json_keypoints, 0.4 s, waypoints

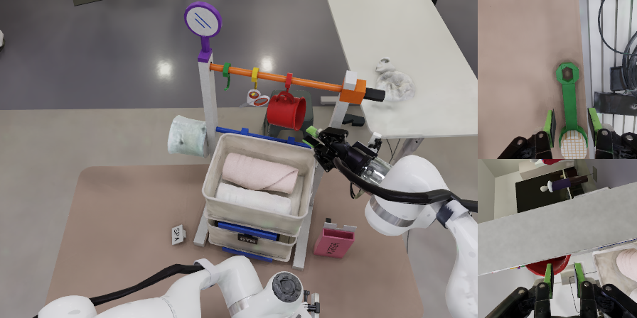R 577 -202 464, 70 71 -5, -16 10 -98, 31. L 210 -113 41, 0 0 -100, -100 1 0, 45. Camera 3 -10 1233, 55 0 -84, -1 -100 0
{"right": {"points": [493.2, -287.5, 469.4, 581.4, -204.5, 488.8, 573.2, -199.6, 439.1]}, "left": {"points": [210.7, -113.0, 160.6, 177.9, -112.4, 40.7, 242.7, -113.3, 40.5]}}

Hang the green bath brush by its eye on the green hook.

{"right": {"points": [473.5, -307.6, 471.0, 561.6, -224.2, 489.6, 553.0, -219.6, 439.4]}, "left": {"points": [211.1, -111.7, 141.5, 178.5, -111.4, 21.5, 243.0, -112.4, 21.4]}}
